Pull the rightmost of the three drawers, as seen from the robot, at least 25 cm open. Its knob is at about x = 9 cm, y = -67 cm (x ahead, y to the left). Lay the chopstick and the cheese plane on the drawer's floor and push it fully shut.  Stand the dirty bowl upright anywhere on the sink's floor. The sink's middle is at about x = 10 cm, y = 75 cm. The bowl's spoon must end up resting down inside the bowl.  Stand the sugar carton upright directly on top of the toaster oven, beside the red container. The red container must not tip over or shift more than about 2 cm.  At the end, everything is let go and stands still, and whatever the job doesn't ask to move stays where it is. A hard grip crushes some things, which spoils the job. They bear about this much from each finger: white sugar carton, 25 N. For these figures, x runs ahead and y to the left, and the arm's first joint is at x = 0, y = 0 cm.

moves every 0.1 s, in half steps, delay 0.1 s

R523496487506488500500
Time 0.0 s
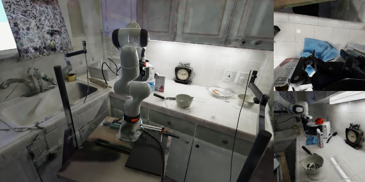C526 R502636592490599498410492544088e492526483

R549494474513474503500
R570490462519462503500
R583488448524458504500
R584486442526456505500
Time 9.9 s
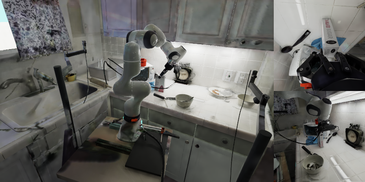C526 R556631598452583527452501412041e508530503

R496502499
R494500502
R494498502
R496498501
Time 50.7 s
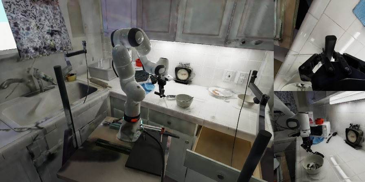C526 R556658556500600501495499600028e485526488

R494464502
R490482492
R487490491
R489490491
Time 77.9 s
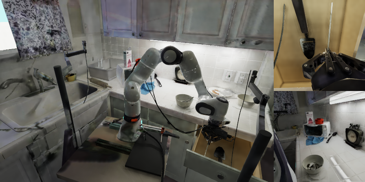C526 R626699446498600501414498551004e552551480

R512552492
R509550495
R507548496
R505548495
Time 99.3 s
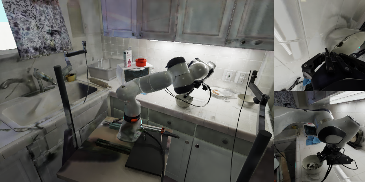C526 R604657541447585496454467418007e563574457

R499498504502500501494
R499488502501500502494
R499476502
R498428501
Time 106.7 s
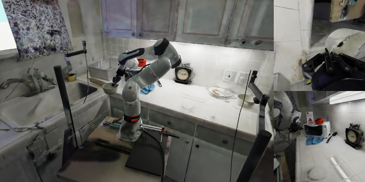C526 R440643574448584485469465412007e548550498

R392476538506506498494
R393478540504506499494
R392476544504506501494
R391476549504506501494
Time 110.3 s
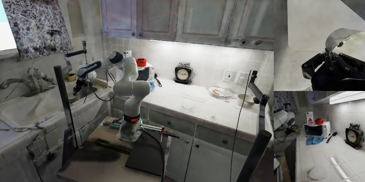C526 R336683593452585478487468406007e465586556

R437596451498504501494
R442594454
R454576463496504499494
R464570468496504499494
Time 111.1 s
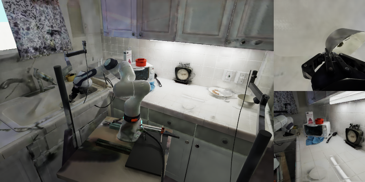C526 R328698588452585477488468406007e456597555

R484550473
R484548473
R486546473
R486546473
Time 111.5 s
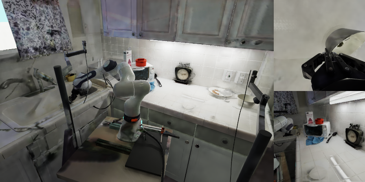C526 R326701587452585478488468406007e455600554

R488544472
R491540474
R491534475
R493530475
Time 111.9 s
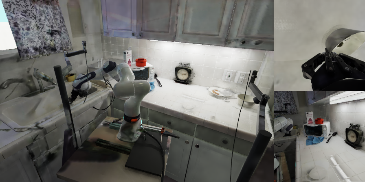C526 R325703587452585478488468406007e454602554

R495528474
R495526474
R495528474
R496524476
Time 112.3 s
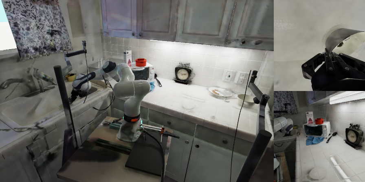C526 R325705586452585478487468406007e453603554

R497518480
R501508487
R505500495
R505500496
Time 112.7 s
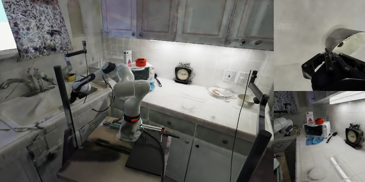C526 R324707584452585478486468406007e453604553

R507500496
R507500496
R507500496
R505500496
R505500496
R505500496
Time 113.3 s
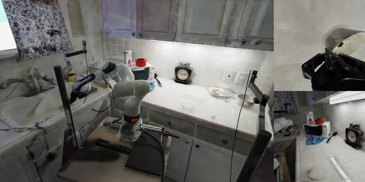C526 R324707584452585478486468406007e453604553

R505500496
R506500498
R504500499
hold
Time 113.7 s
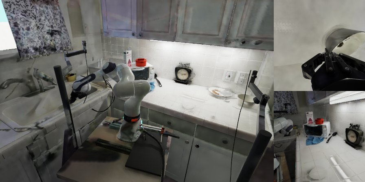C526 R324707584452585478486467407007e453604554

hold
hold
R502500501499498498530
R502500501499498498530
R502498501500498500528
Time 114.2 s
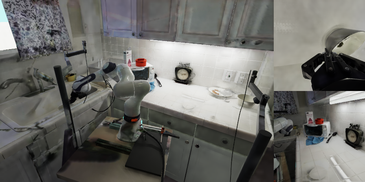C526 R325707583453585477486467407017e453604554

R500494506500498500519
R519458516501500502512
R536424525
R548390539501500502513
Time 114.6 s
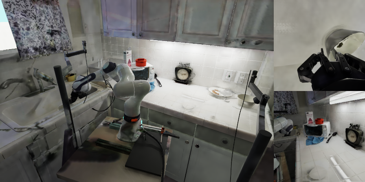C526 R326704585452585477486467407037e456601554

R554372545500498500512
R545366550500498500531
R533368551500498500522
R517408533500498500521
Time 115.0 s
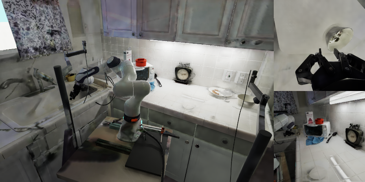C526 R334683595453586478486468406061e463591556

R504448513499500502513
R494480500497500503505
R488498493495500504500
R488500495495500505500
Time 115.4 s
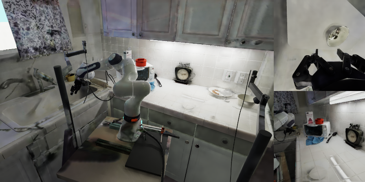C526 R336679595455586478486469406070e465587556

R487498499495502505500
R488498501
R488498503
R489500505
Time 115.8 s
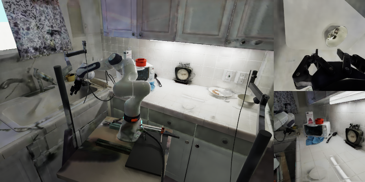C526 R335679595454585476486466407070e465588556

R489500507
R491500507
R491500507
R493500504
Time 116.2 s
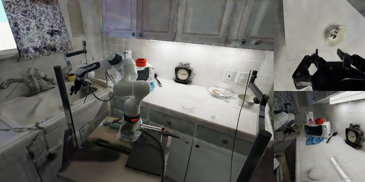C526 R334679595453585477486467407070e465588556

R494500502
hold
hold
hold
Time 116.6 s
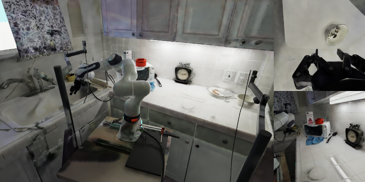C526 R334679595452585477487467407070e464588556

hold
hold
hold
hold
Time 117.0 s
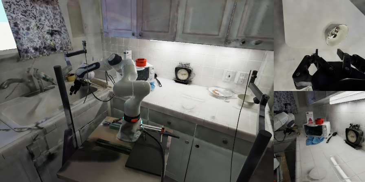C526 R334679595452585477487467407070e464588556

hold
hold
hold
hold
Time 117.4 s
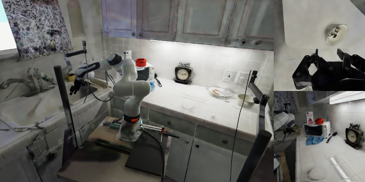C526 R334679595452585477487467407070e464588556

hold
hold
hold
hold
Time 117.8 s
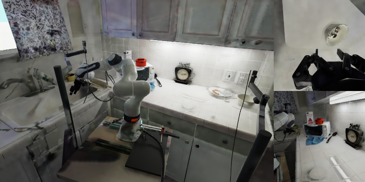C526 R334679595452585477487467407070e464588556

done
